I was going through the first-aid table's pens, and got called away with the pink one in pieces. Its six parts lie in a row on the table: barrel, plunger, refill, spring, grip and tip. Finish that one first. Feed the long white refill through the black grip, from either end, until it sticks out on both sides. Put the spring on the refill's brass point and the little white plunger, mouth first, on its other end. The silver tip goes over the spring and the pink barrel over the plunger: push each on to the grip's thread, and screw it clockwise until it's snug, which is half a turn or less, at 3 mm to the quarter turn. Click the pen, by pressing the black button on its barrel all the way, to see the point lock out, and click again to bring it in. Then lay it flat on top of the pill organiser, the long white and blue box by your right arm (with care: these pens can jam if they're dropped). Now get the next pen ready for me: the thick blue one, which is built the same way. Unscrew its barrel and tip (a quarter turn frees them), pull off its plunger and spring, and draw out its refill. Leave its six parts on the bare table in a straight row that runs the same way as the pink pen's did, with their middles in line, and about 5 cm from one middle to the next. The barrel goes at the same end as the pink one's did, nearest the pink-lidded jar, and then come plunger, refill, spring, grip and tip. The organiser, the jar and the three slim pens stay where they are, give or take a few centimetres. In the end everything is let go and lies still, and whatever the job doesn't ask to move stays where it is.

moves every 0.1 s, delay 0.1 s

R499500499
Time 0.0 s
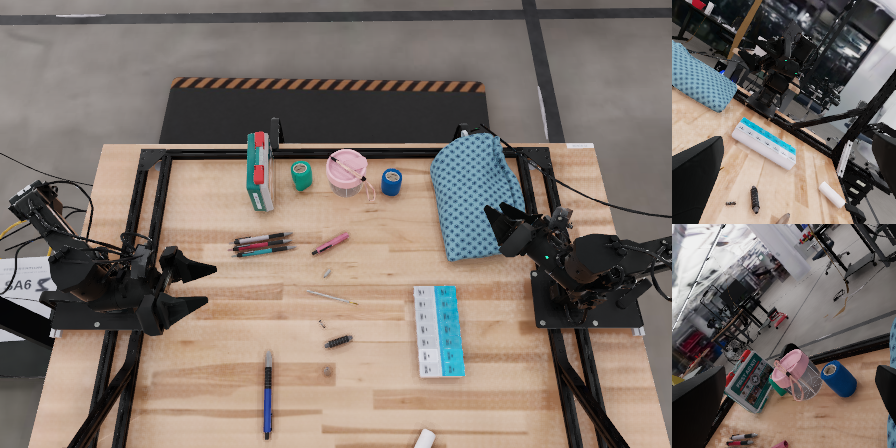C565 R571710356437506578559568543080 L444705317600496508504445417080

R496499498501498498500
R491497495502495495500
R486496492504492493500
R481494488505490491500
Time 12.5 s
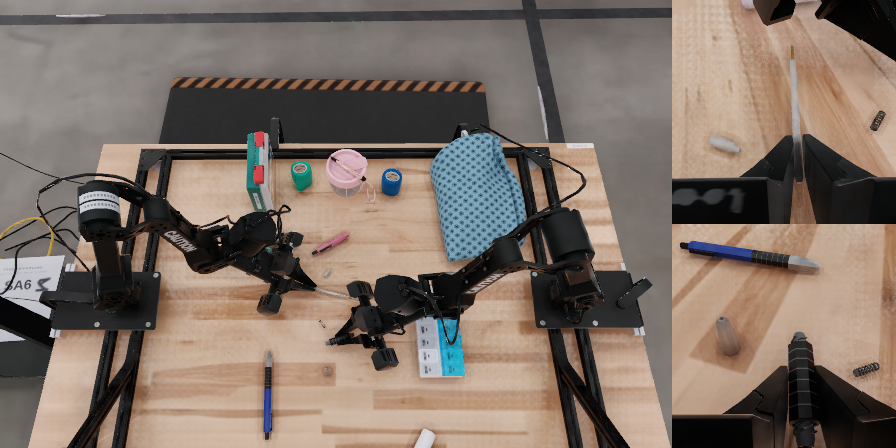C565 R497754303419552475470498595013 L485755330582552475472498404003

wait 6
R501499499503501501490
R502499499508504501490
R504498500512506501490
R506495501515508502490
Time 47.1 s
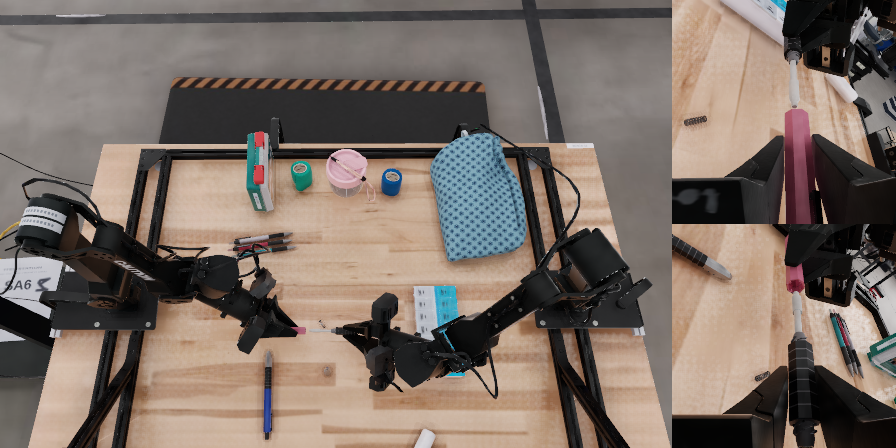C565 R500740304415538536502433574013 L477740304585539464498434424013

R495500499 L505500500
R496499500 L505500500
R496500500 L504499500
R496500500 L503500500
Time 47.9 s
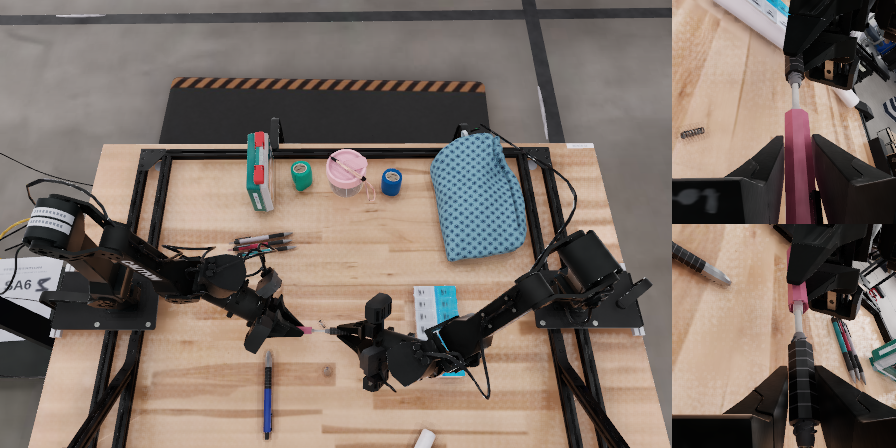C565 R497740305415538536502433574013 L480740304585539464498434424013

R497499500 L502500500
R497500500 L502500500
R497500500 L503500500
R498500499 L503500500
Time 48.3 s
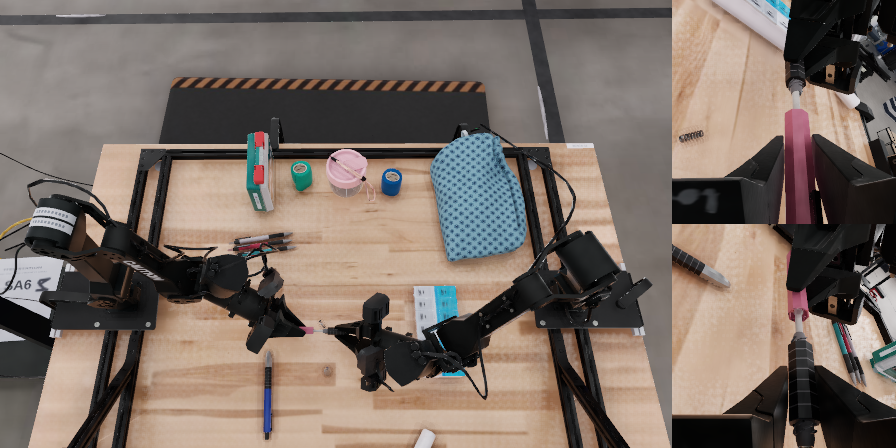C565 R496740305415538536502433574013 L481740304585539464498434424013

R498499499 L503500500
R497500500 L502501500
R497500501 L502501501
R497500500 L502500500
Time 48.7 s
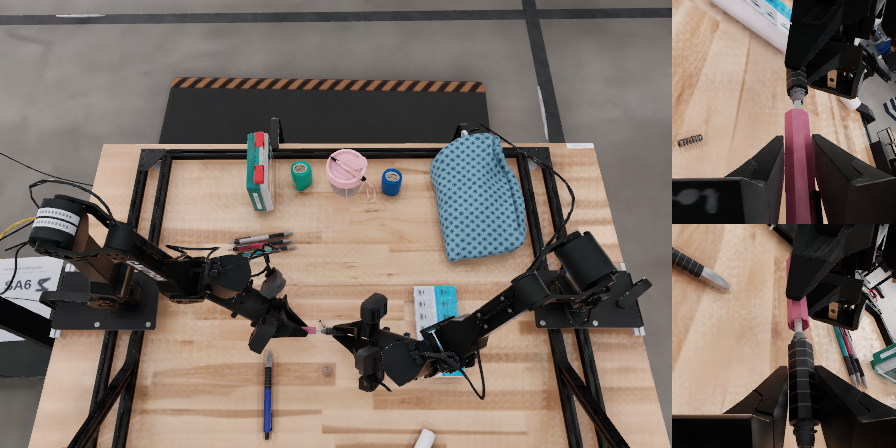C565 R495740305415538536502433574013 L482740304585539464498434424013

hold
hold
hold
hold
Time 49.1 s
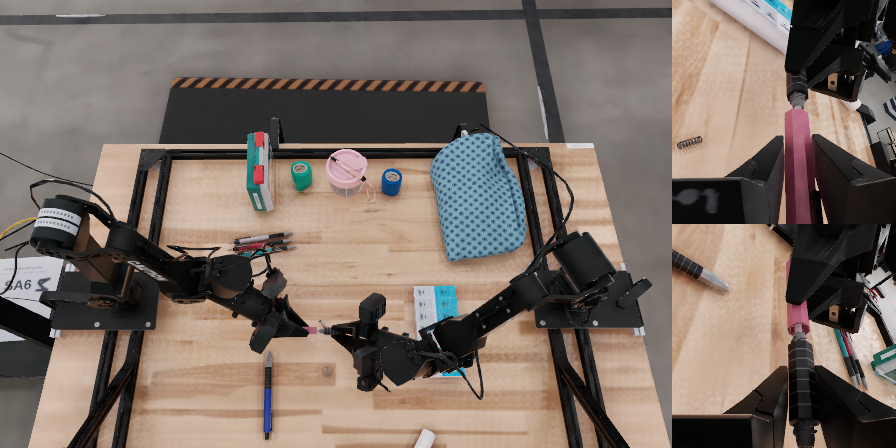C565 R494740305415538536502433574013 L482740304585539464498434424013

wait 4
L502499499
L503499500
L504498499
L504499499
L503500500
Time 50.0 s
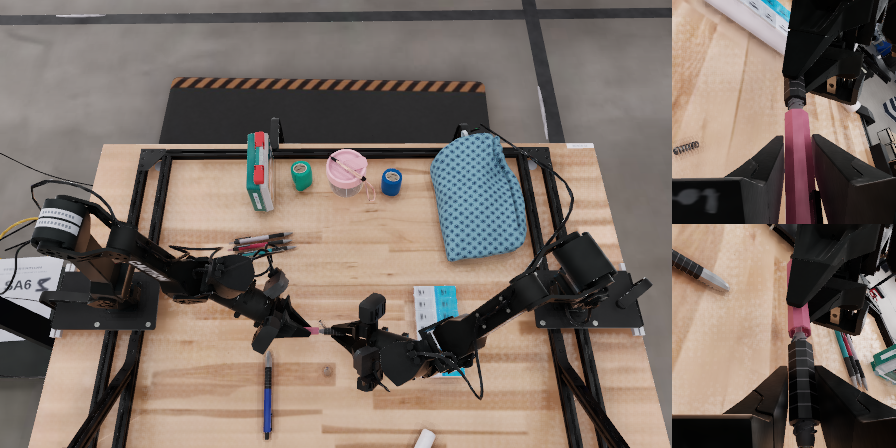C565 R494740305415538536502433574013 L484740303585539464498434424013

L503500500
L503499500
L503499500
L502500500
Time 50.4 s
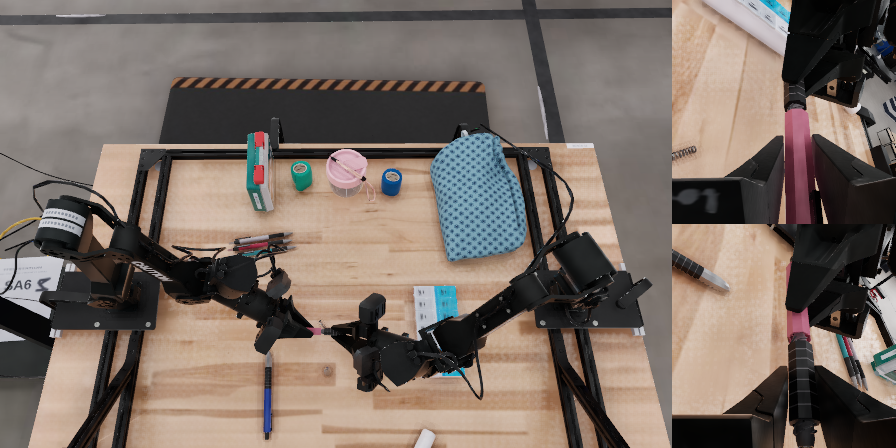C565 R494740304415538536502433574013 L485740303585539464498434424013

L503500500
L503500500
L503499500
L502498500
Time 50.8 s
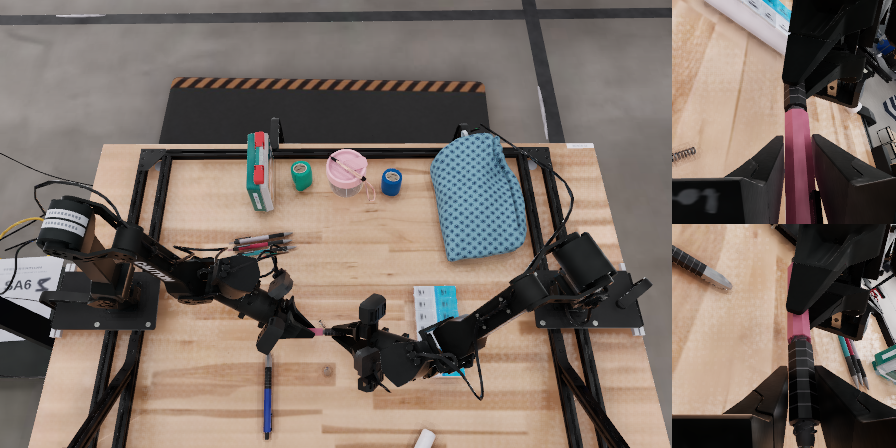C565 R495741304415538536501433574013 L485741303584539464498434425013

R500500500492499500490 L502499500507500500490
R500499500484499501490 L502499501515499499490
R499499500480500501490 L503498501520499499490
R499499499480500501490 L502498501520500499490
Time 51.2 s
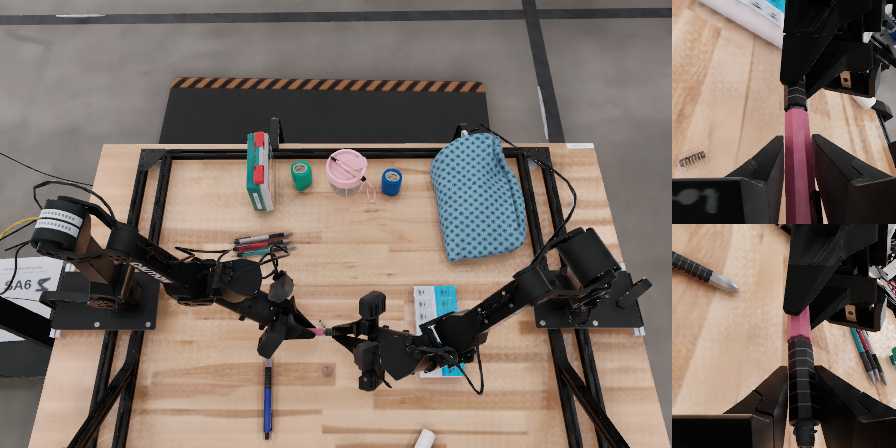C565 R495741304415544529501446584013 L486741303584545471498448415013

R499500499480500501490 L502498501519500499490
R500500499480500501490 L502498501520500499490
R499499499481500501490 L502498501520499499490
R500499499481499501490 L502498501519499498490
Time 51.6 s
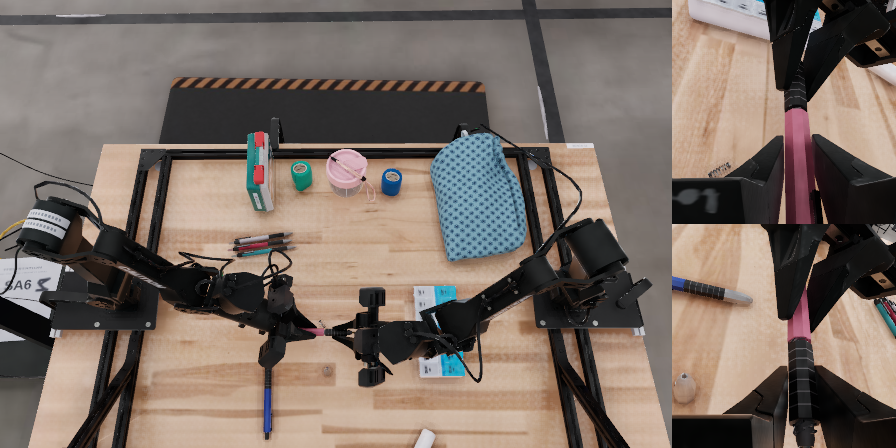C565 R495741304415550517503471596013 L486741303584551483497474404013

R500499498480499502490 L502498501519500498490
R500500499480500501490 L501499501520500499490
R500499499480500501490 L501499501520500500490
R500499498480499501490 L502498501520500499490
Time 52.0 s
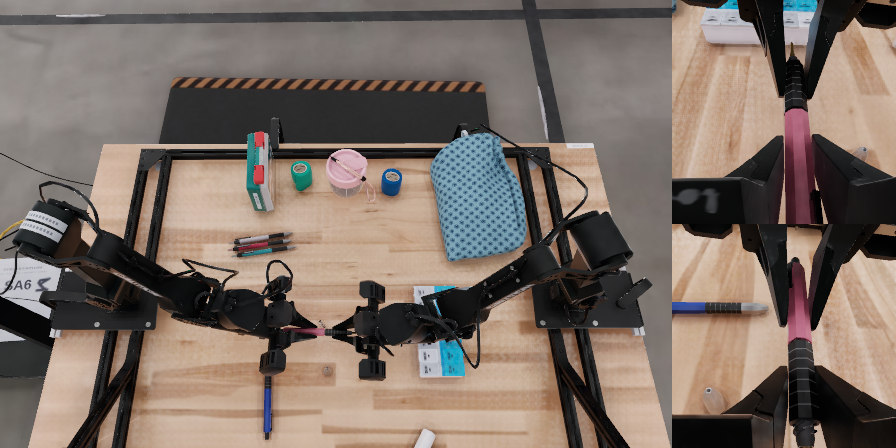C565 R495741304414551504504499600013 L486741304585553497496501400013

R500500499480499501490 L502498501519499499490
R500500498481499501490 L501499501519499499490
R500500499488500501490 L501498501512500499490
R500499499496500500490 L501498501504500499490
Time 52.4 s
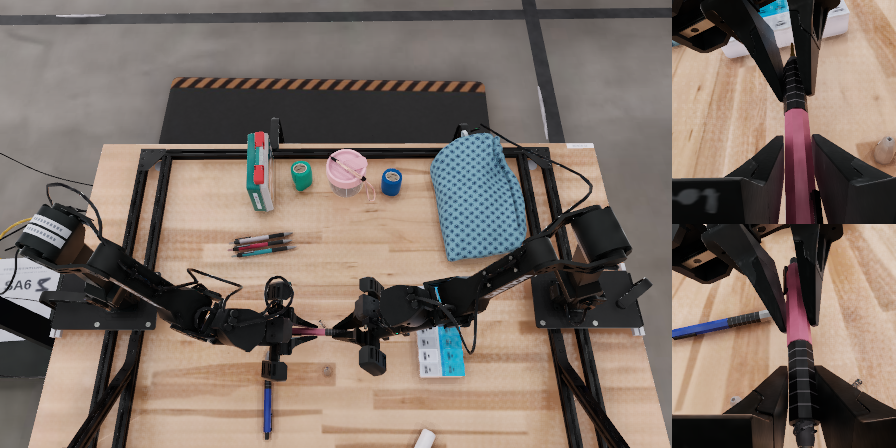C565 R495741303414550492505524597013 L486741304585551509495525403013

L501498501
hold
hold
hold
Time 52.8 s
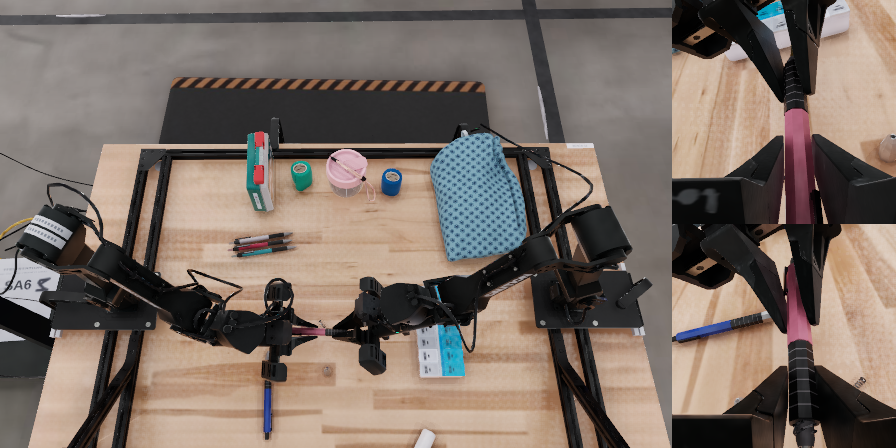C565 R495741303414550492505523597013 L487741304585551509495525403013

R500500499500500500514
R500500500500500500514
R499499500500500500511
hold
hold
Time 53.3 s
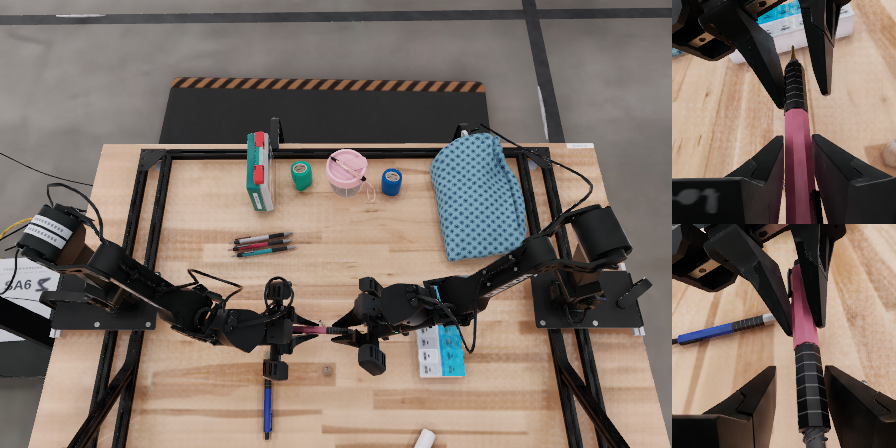C565 R495740303414550492504523597025 L487740305586550509496525403013

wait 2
R502495502
R505490503
R505486503
R505486503
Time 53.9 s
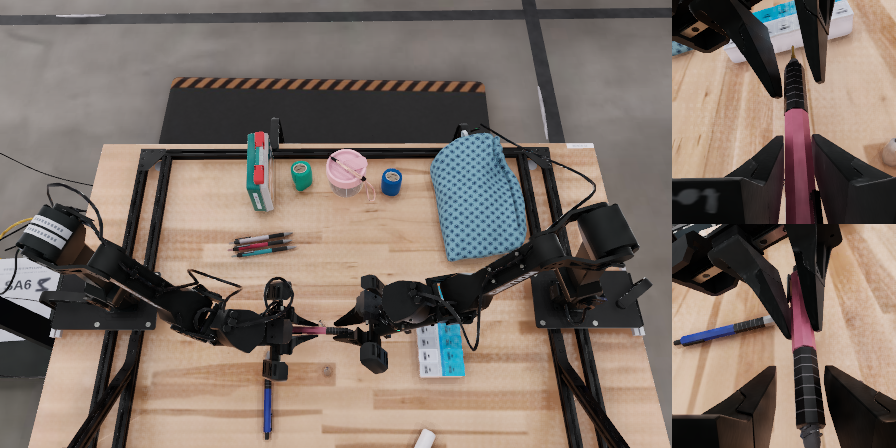C565 R496737304414550492505523597025 L487741305586551509496525403013

R503489502
R502495502
hold
hold
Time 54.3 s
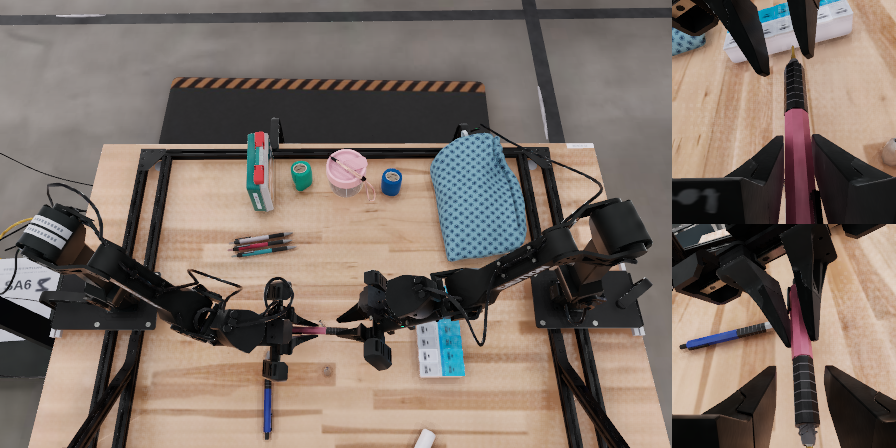C565 R497735305414550492505523597025 L487741304586551509496525403013

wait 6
L500501501499500500490
L500503505495500501490
L500505508490500501490
L499505511485500501490
L497505513481500501490
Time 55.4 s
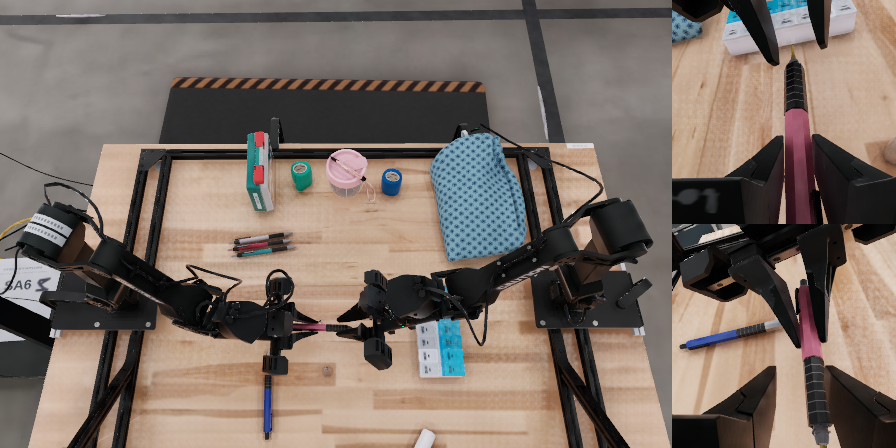C565 R497735305414550492504523597025 L487742307585552504496513401013

L495505515478500501490
L492505516476500501490
L490502516474500500490
L487500515474500500490
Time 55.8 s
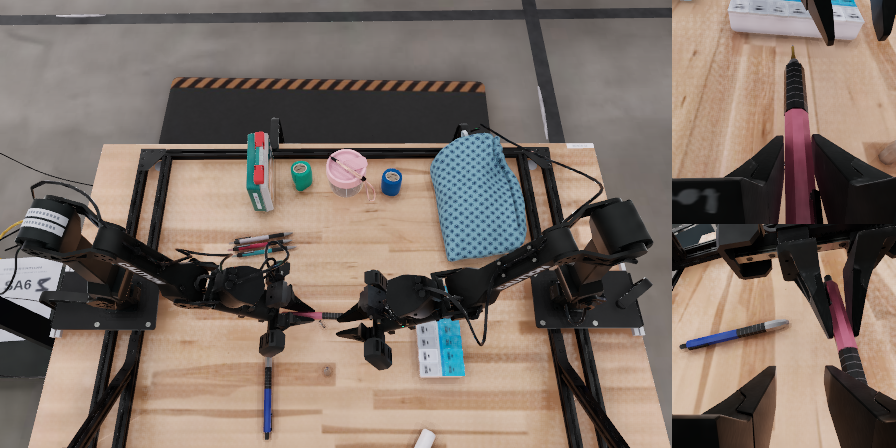C565 R497735305414550492504523597025 L484744314584552488498480402013

L485497513475501500490
L483496511476502500490
L482495509478502500490
L483494508481502500490
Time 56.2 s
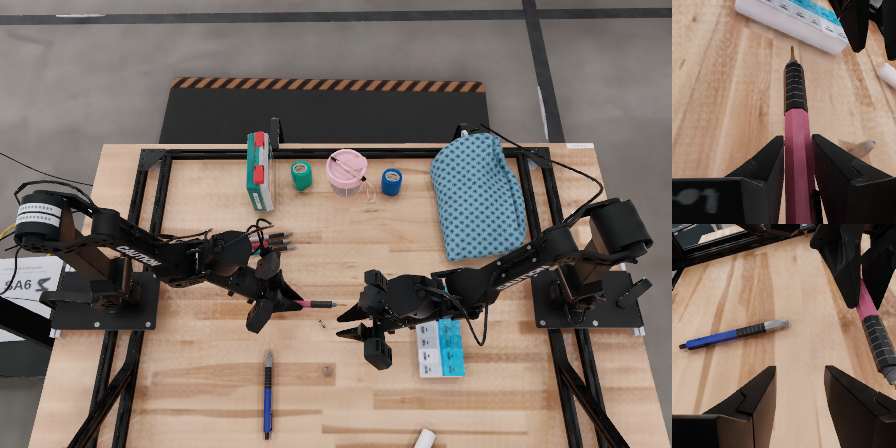C565 R497735305414550492505523597025 L477742319585545471498448415013

L485494506485502500490
L489496504489501499490
L493497501493501499490
L497499500497501500490
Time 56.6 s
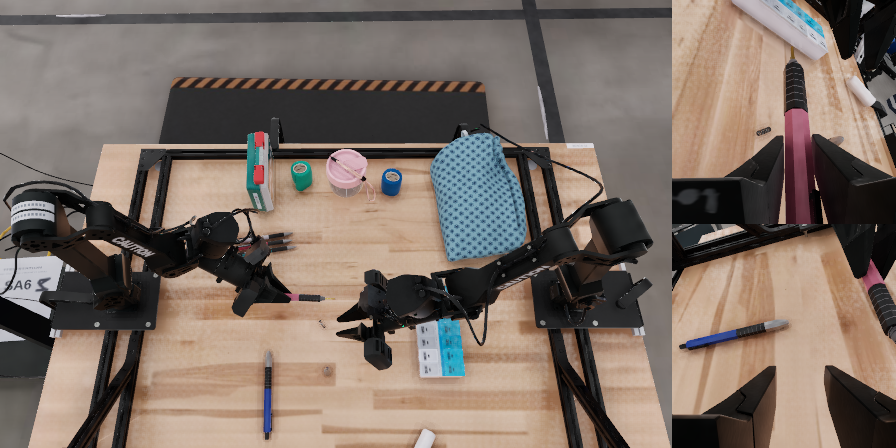C565 R497735305414550492505523597025 L473740320585538463497434425013

hold
hold
hold
hold
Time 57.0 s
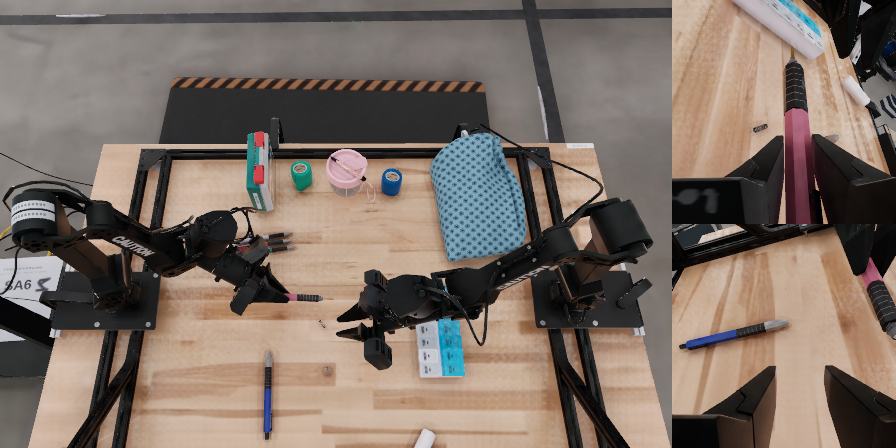C565 R497735305414550492505523597025 L473740320584538462497433425013

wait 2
R499501500499501499500
R496506500499504497500
R492512502498508493500
R490517503497512490500
R489521504497516487500
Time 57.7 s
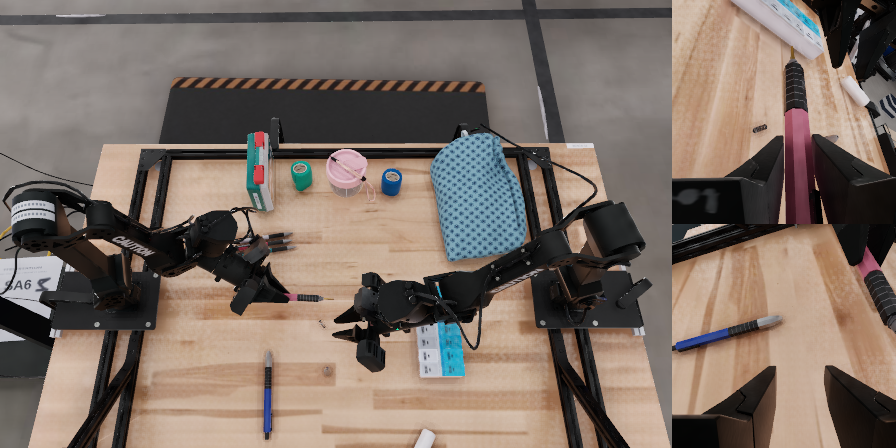C565 R494739305418557499515524596025 L473740320584538462497433425013

R489523504497519486500
R491524505498521486500
R493523506500522487500
R496520505503522489500
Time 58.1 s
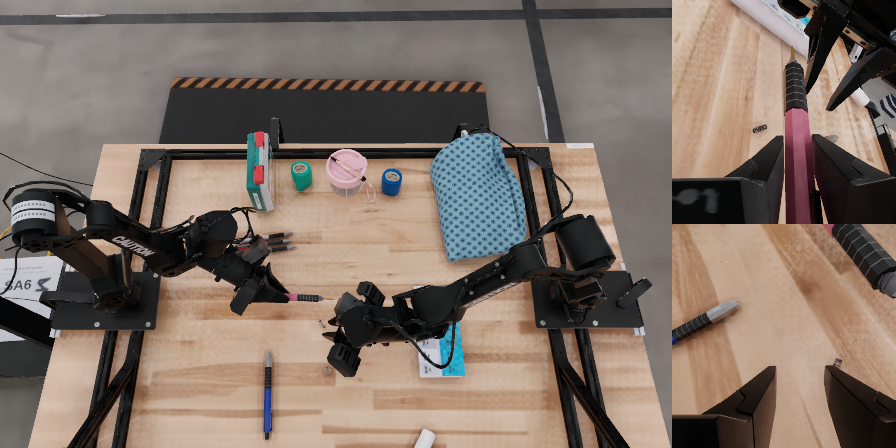C565 R491748307433571519545520587025 L473740320584538462497433425013

R498517505505521490500
R500513505506520492500
R501509505507518494500
R502506504507516496500
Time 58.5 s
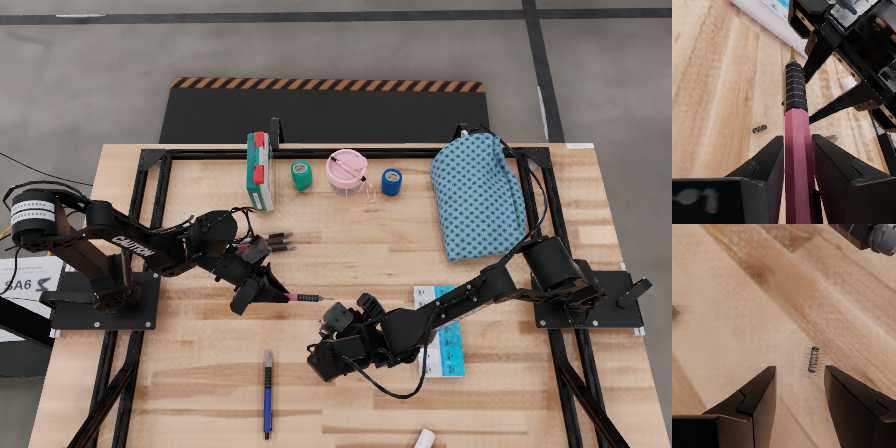C565 R491753309450575542569506572025 L473740320584538462497433425013

R502504503507513498500
R501502502505509499500
R501501502503505500500
hold
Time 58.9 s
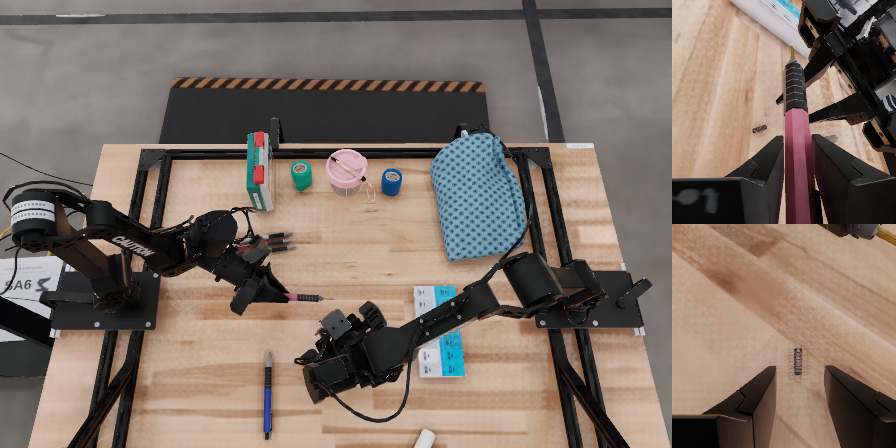C565 R491754310457573554578499563025 L473740320584538462497433425013

hold
hold
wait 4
R497504503500501499493
R494507505499502498493
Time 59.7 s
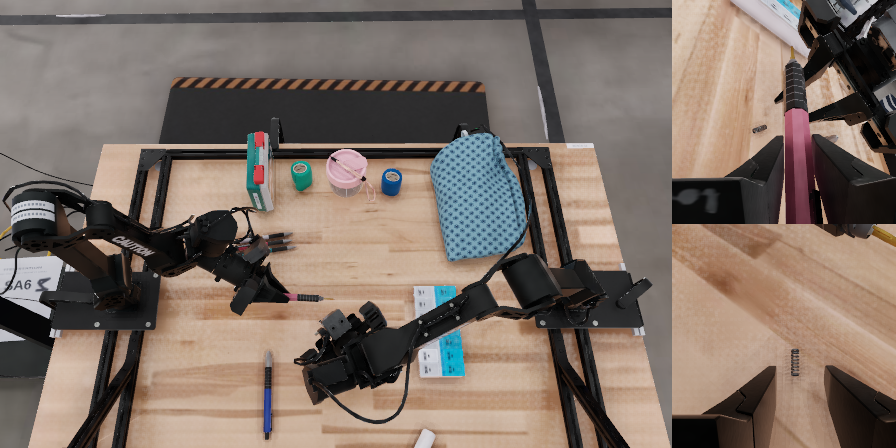C565 R491755310458572554578499562024 L473740320584538462497433425013

R492508506499503499495
R494505504
R497506501
R499509500
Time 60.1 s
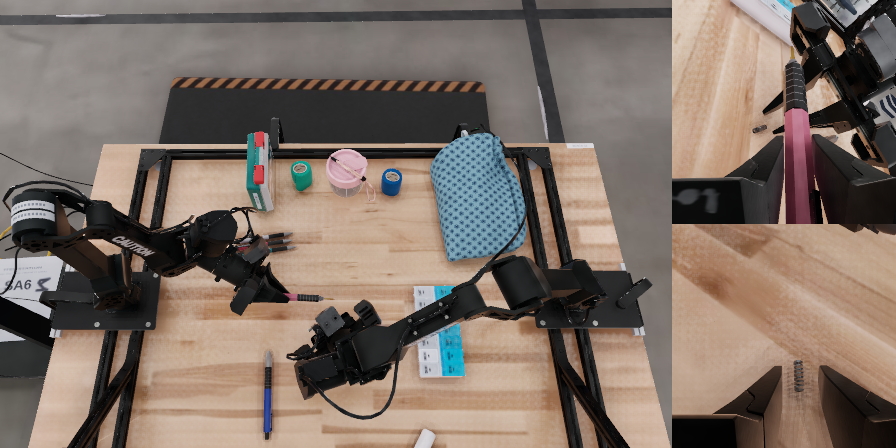C565 R489758312460573555580498560019 L473740320584538462497433425013

R499508501
R500506500
R500504499
R500503500500500499482
